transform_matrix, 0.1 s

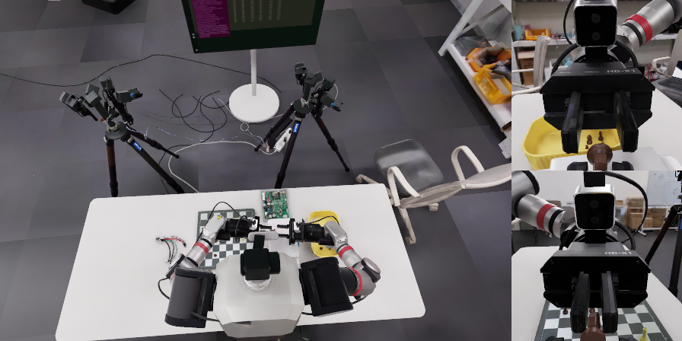R 266 -117 242, 13 99 0, 99 -13 0, 30. L 272 -70 241, -12 -99 0, -99 12 0, 11. Camera -90 7 1497, 48 -2 -88, -6 -100 -1
right matrix: 0.002 0.992 0.126 0.266 0.002 -0.126 0.992 -0.117 1.000 -0.002 -0.002 0.242; gripper: 0.030
left matrix: 0.003 -0.992 -0.124 0.272 0.000 0.124 -0.992 -0.070 1.000 0.003 0.000 0.241; gripper: 0.011

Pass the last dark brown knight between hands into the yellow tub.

right matrix: 0.001 0.992 0.123 0.266 0.001 -0.123 0.992 -0.103 1.000 -0.001 -0.001 0.242
left matrix: 0.003 -0.992 -0.124 0.272 0.000 0.124 -0.992 -0.070 1.000 0.003 0.001 0.241; gripper: 0.000
